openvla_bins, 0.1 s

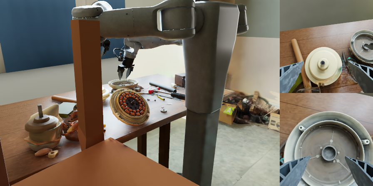R -107 -100 1417, -26 86 44, 57 -23 79, 63. L -242 -193 1158, -28 67 69, 85 -16 50, 83. Camera 418, 0 -95 -30

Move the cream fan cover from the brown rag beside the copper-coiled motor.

128 129 128 128 128 128 190 128 128 128 128 128 128 255
